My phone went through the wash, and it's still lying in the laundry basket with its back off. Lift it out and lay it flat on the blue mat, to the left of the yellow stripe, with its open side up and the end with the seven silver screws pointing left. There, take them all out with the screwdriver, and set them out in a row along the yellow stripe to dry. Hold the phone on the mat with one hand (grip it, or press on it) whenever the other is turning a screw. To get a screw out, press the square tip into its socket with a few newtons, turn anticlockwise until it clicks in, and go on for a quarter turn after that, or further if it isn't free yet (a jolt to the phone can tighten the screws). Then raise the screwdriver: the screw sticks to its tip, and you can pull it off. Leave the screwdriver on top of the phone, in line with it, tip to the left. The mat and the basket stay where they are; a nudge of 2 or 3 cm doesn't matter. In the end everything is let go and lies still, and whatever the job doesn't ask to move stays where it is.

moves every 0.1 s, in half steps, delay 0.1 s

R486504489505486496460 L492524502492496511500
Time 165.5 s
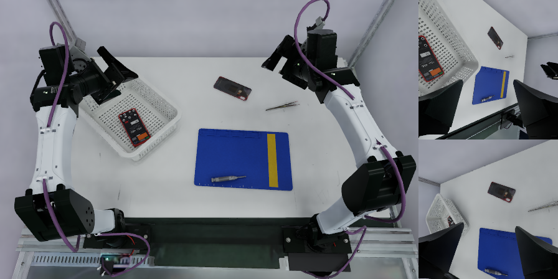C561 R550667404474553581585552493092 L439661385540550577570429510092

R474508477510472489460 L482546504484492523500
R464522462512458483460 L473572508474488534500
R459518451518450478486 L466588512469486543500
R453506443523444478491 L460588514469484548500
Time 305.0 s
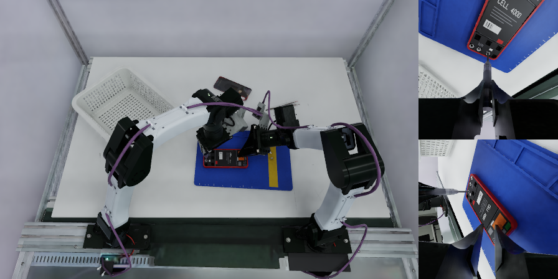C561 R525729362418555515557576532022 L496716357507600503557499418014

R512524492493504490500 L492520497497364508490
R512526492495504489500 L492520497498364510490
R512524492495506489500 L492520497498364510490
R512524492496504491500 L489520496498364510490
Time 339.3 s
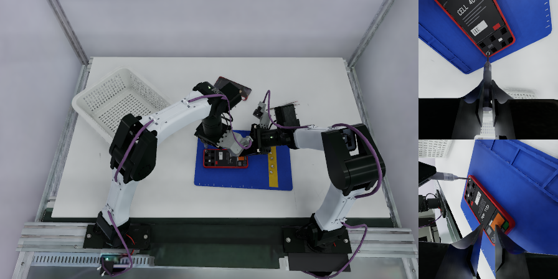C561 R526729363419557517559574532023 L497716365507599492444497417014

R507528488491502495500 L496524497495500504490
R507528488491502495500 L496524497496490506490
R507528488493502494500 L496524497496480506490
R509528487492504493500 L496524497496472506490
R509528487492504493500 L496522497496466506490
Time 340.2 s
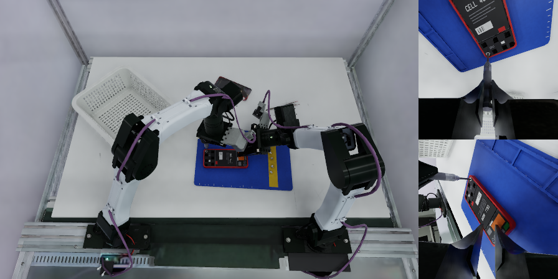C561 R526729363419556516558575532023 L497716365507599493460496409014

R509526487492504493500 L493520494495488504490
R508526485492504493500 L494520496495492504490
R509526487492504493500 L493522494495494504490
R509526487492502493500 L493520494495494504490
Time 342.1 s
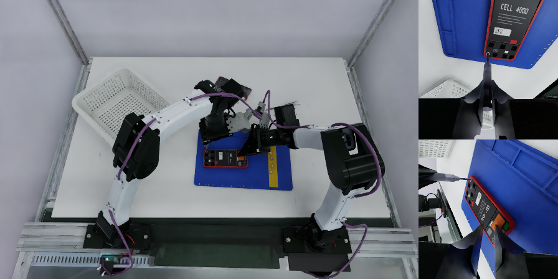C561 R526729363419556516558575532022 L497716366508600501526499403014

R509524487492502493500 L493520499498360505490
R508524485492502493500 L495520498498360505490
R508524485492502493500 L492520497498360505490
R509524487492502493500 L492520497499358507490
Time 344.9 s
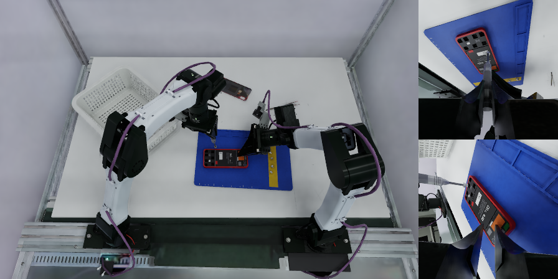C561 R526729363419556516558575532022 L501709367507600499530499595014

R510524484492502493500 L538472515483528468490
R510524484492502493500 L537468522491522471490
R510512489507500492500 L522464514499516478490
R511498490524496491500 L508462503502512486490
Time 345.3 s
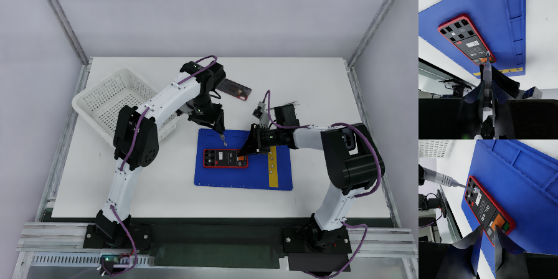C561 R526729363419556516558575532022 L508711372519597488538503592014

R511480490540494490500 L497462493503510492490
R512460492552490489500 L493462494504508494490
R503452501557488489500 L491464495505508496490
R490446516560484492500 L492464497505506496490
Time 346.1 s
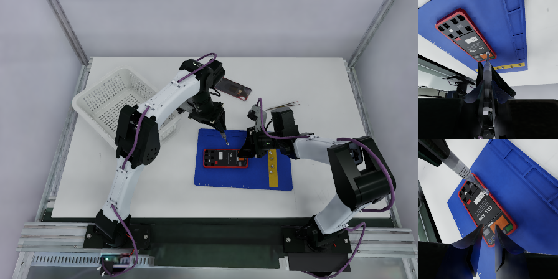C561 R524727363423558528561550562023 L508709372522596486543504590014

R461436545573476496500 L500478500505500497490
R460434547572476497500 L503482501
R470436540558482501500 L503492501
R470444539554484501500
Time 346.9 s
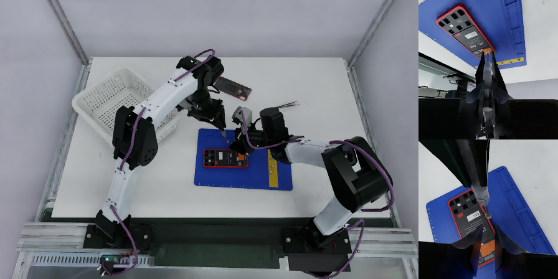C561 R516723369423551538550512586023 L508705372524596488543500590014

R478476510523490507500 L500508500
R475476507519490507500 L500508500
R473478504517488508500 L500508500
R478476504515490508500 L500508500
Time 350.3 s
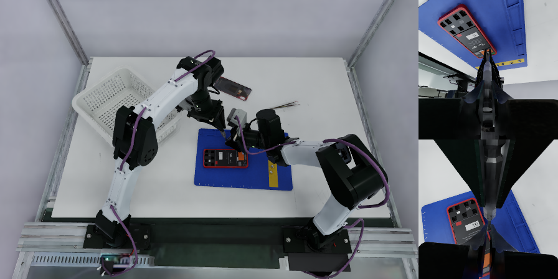C561 R512721371419544538544502590008 L508706372523596488543501590014

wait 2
R501504502500502500500 L496496502
R503510501497502499500 L490490502502498499490
R508518498496502497500 L484474503505496496490
R513526499494502496500 L480460505508496494490
R513528499494502496500 L474444506510494493490
R510530498494502496500 L470428507514494493490
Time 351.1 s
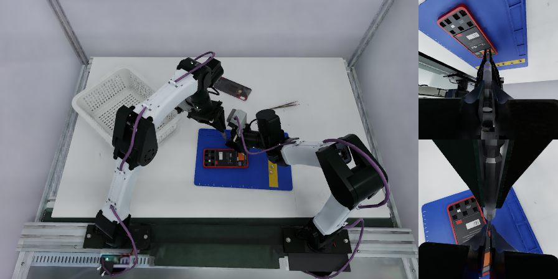C561 R512722370419546538544503590008 L508707371524596486542502591014

R534534479490510489500 L475430507523500498490
R562540462483520479500 L480436505533506504490
R578540450481524474500 L488448503535510508490
R585526442481526474500 L496458497536514512490
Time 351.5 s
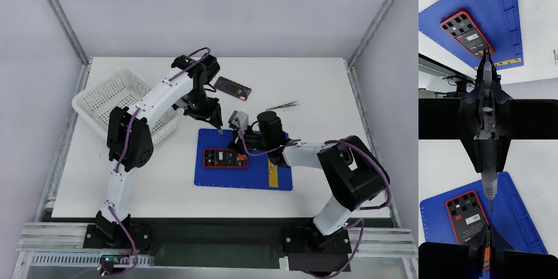C561 R516724368423550539547504588008 L504703373522597493541497591014

R588520443484526475500 L503462492536518512490
R593530434480528472500 L503462488537520513490
R577538442479524474500 L499456494533516509490
R577540439477524475500 L496452497535514508490
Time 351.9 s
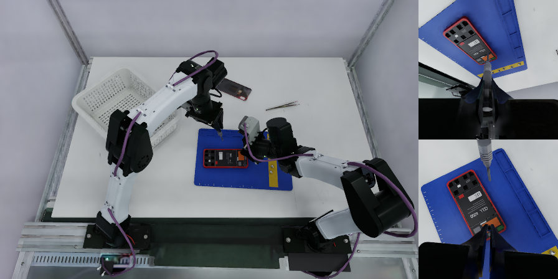C561 R526722361432558546556501583008 L505704370514599502548492587014

R581540437476526473500 L496454497536514510490
R591542426474528473500 L497456493537516513490
R577536437478524477500 L501456493531516510490
R578536437477526475500 L502454495533516509490
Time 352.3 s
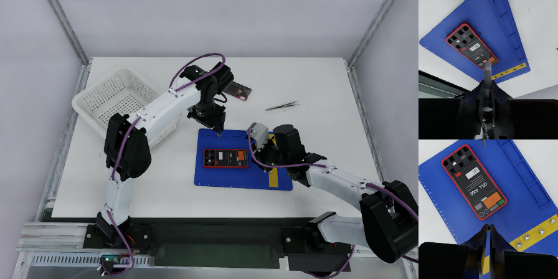C561 R536722354443566549564499577008 L506703368507599512554486583014

R583542432474526473500 L496456497534514511490
R594542423473530471500 L495458494537516513490
R579538432477524475500 L496454495533514509490
R569542441476522476500 L501452493539518513490
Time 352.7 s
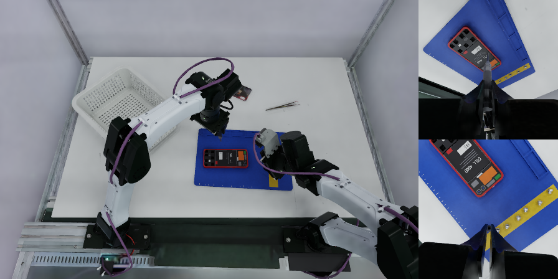C561 R545722347454573551571496570008 L506703366501598521560483578014

R560548450471518476500 L501452493543518517490
R544556466467514478500 L499454489550522523490
R525556484468510480500 L504452485551524524490
R505548496473502486500 L501452488553524524490
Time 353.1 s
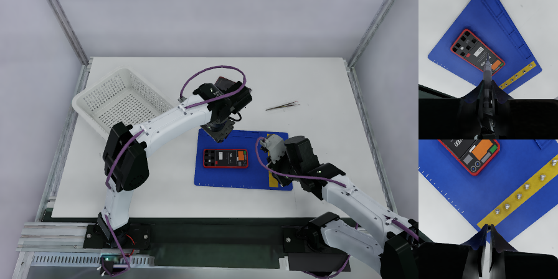C561 R552725342463580547575496566008 L508703362494594534570480569014

R491532509481498491500 L498450496556522525490
R490522511487500495500 L496452497558522524490
R492514515492500497500 L497452499558522526490
R494520510489500496500 L499454498558522524490
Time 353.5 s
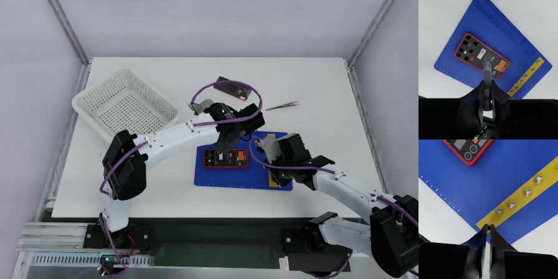C561 R552731341468587537575499567008 L509704356487584552581479555014

R496524506489500494500 L500452500558520524490
R494518507492500497500 L502456499558520524490
R494510507 L504458498559520523490
R494506507498500501510 L503468496558522526490
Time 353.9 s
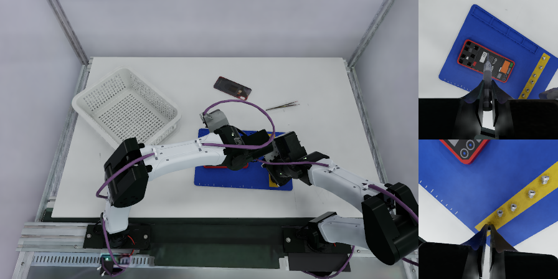C561 R552734341470590532575501567008 L510705352484570569590481540014

R495504504500500500510 L505476496558522526490
R497504504500500500509 L507480497558520526490
R498504501 L511486495559520523490
R498492501506500504500 L513498494559520523490
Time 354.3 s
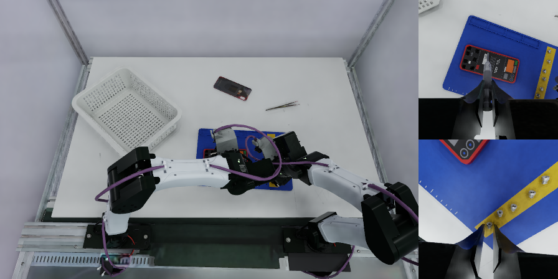C561 R552734341470590532575501567018 L511709348486553584596488524014

R498482501512500507500 L512516492558520526490
R497462499524500513500 L510524493547516524490
R501454493532500516500 L508524494538512520490
R494462496512512507500 L507500501529506511490
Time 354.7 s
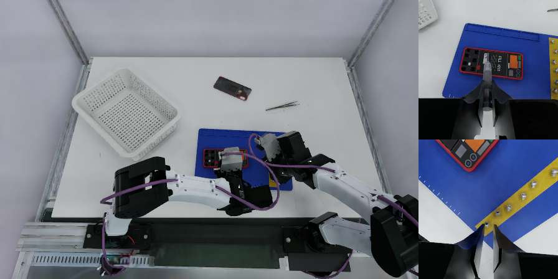C561 R551728343466585541575498566018 L512717344491534593599498511014

R484468508492524497500 L505482506522504505490
R466476521471534489500 L504470509518500500490
R456472529462542485500 L502468510516500501490
R465474523469540486500 L500470509514500502490
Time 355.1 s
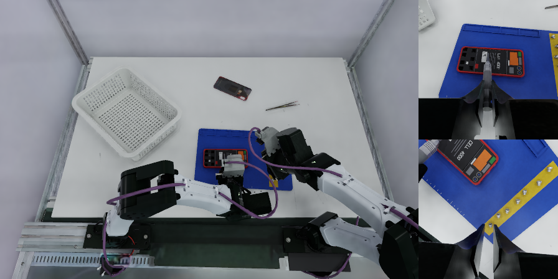C561 R547720345467583545579498562018 L512720344492529595600499508014

R463470520472540487500 L500470509514500502490
R461472516470542488500 L499474507512500501490
R468486513472536487500 L498478505509500500490
R461488512469538486534 L499482503
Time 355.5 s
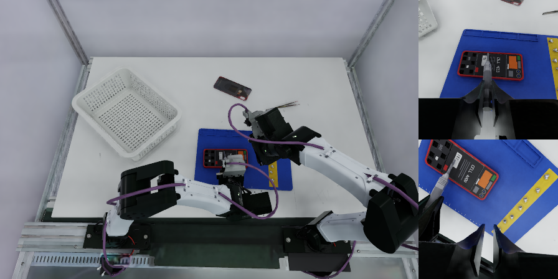C561 R538712352476589539587502549018 L512718345492525597600501508014

R460490508466540483534 L500486500
R469494504471534485525 L502488499
R462498504471536485500 L502490499
R464502495467540482500 L502494499
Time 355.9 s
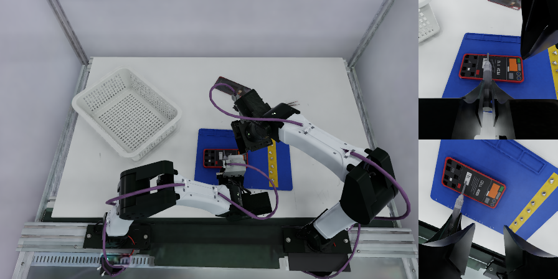C561 R529708356483593532593505536052 L512716345492523597600501508014

R443498496461542483500
R435502493458540486500
R457514478461534487500 L499504498
R471526467464532488500 L499504498
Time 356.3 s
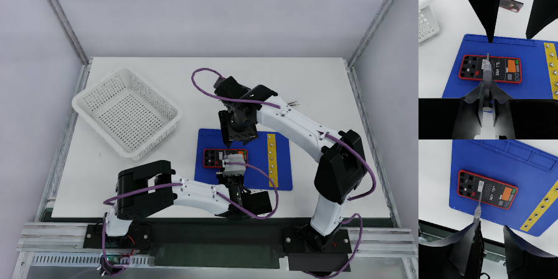C561 R518705360489597522598507520052 L512715345492523597600499508014

R477530465468528489500 L499504498
R473532471473524489500 L499504498
R476532476478518491500 L499504498
R490536478484512490500 L499504498
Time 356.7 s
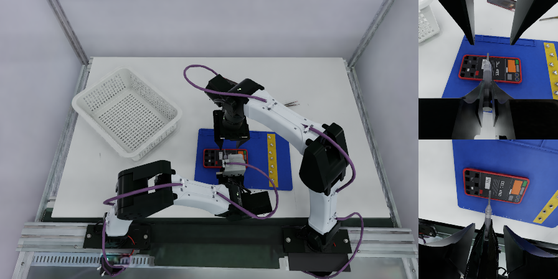C561 R514706358493599512599506508052 L512715345492523597600499508014

R501536478491506491500 L499504498
R505536482494502492500 L500504500
R506542484497500493500 L500504500
R507542486498500492500
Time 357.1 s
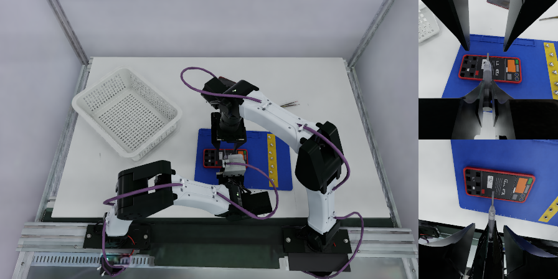C561 R513709357494599510600506505052 L513715345493523597600499508014

R506538489501500493500
R505528491
R506520493
R506512495
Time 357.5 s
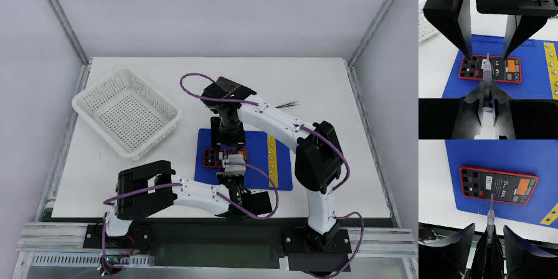C561 R512713356494599509600505506052 L513715345493523597600499508014

R508510494502500495500
R510510493501500493500
R509508491
R506502495
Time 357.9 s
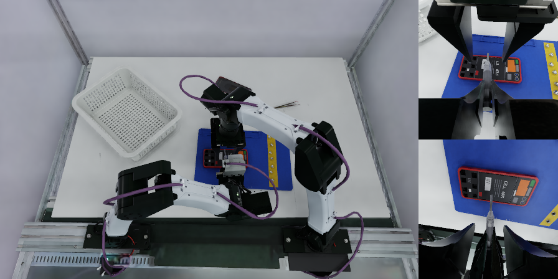C561 R513714355496599510600504506052 L513715345493523597600499508014

R505500497
R504498498
hold
hold
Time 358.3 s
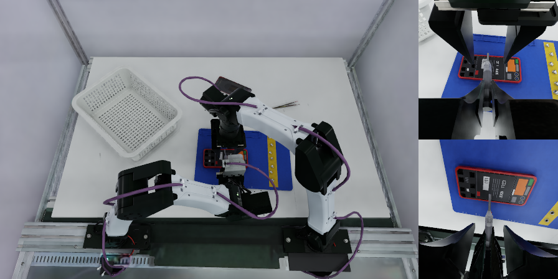C561 R513714355497599510600502506052 L513716345493523597600499508014

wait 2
R496514502501502497500
R493524503505502496500
R493526503505502496500
R491530500505500496488
R491530500503500496488
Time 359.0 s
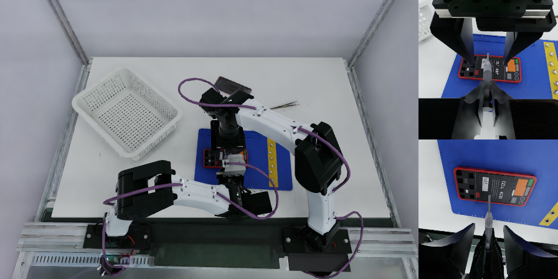C561 R513715355499599512600501505051 L513716345493523597600499508014

R491532500503500496491
R492528502
R495524498499500498486
R498520492496498500486
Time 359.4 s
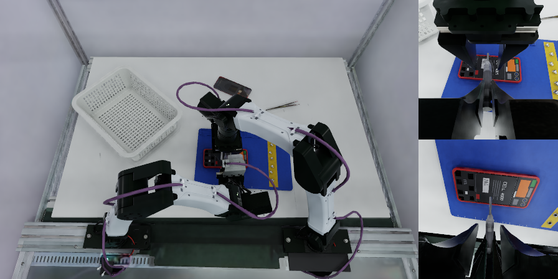C561 R513718354499599513600500506039 L513716345493523597600499508014

R501518488493496499490
R499516489493496499500
R497510493
R495510494
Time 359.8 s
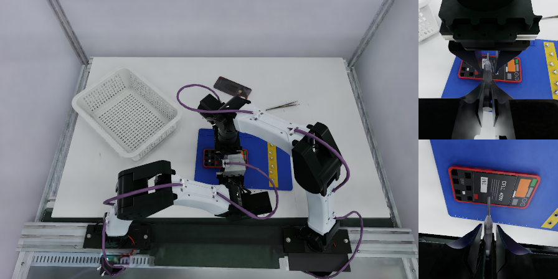C561 R513719353500599512600499506027 L513716345493523597600499508014

R495510494
R495510494
R495510494
R495510494
R497510495
R498508496
R499508498
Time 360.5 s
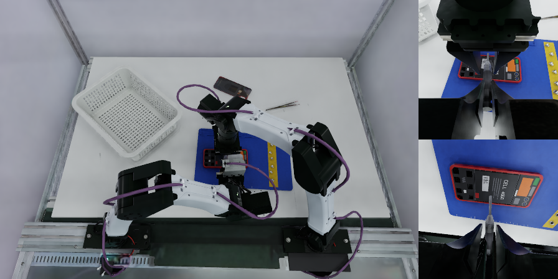C561 R513719352499599511600500506027 L513716345493523597600499508014

R500508500
R500508500
R500506500
hold
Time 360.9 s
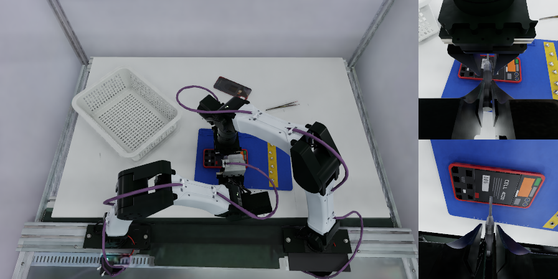C561 R513720352500600510600500507027 L513716345493523597600499508014

hold
hold
R501498502503500501474
R501498502503500501474
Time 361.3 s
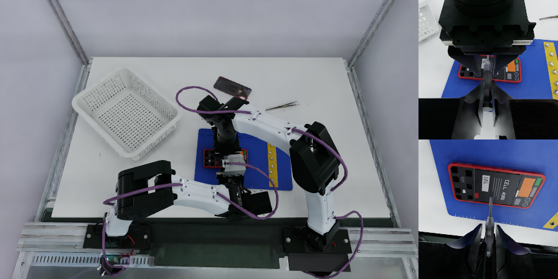C561 R513720352500600510600499507022 L513716345493523597600499508014

R501498502503500501483
R499498503503502501487
R499498503503502501487
R499498503503502501487
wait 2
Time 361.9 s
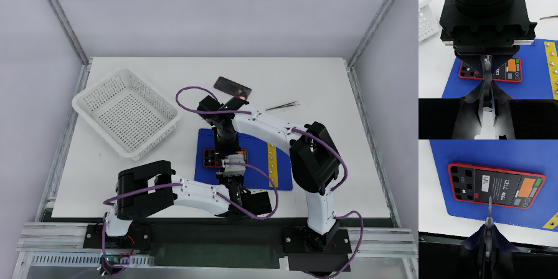C561 R513721352500600510600499508014 L512716345493523597600500508013

L501498497500500500523
R501496502 L499496494500502500523
R501496502 L501496493500502500522
R503494501 L501494493
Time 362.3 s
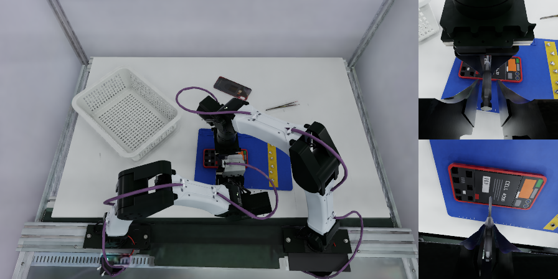C561 R512721352500599510600500508014 L512716345493523597600500508034

R502492499 L503490479501506497500
R502492499 L504486465501510497500
R496494502503488505490 L504478447500516496500
R490494507504474509490 L503468437502520495500
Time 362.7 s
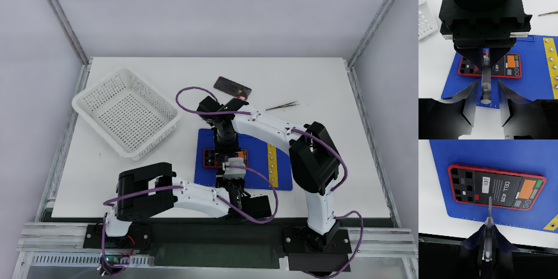C561 R512721352500599511600499507014 L513717342495523597600501505036

R489496510508458512490 L503456437500520491500
R486496513510446513490 L505450440500520487500
R488500512510440513490 L495438461500514491500
R487498515511438515490 L481428478500508496500
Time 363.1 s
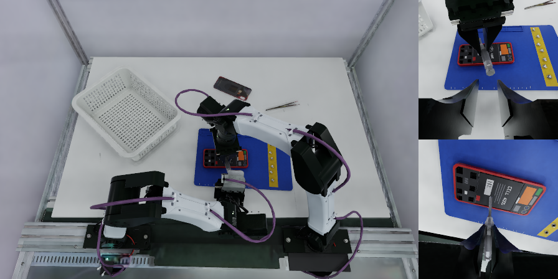C561 R512721353496599514598501522014 L513714332507523597600500493036

R487500515509442514490 L478410491498504492500
R487498515509446514490 L476398491499504489500
R487498515509450514490 L480390490499504485500
R488498517510448513490 L467400482498508472500
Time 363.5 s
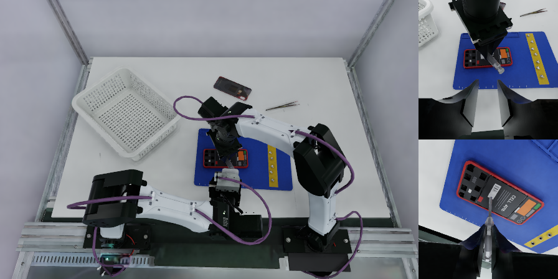C561 R511722354489598516589503545014 L510703330510523597600497491036

R487498515510444513490 L453412476496510460500
R486498518511442515490 L445440477497510457500
R486498518511440515490 L449466482497508457500
R487498519512438516490 L478484491499504470500
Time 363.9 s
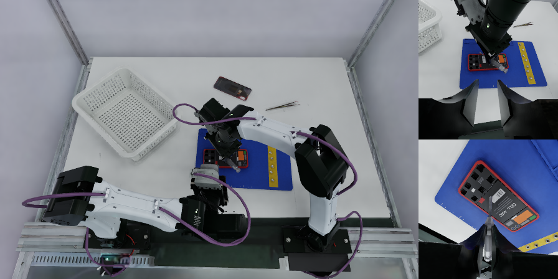C561 R511723355483597516577503564014 L502692327517522596597482487036

R485496520512438516490 L497494495500502480500
R485498520512436516490 L509490496500502487500
R483496521512436516490 L509490496499502489500
R483498519512436516490 L505490497500500491500
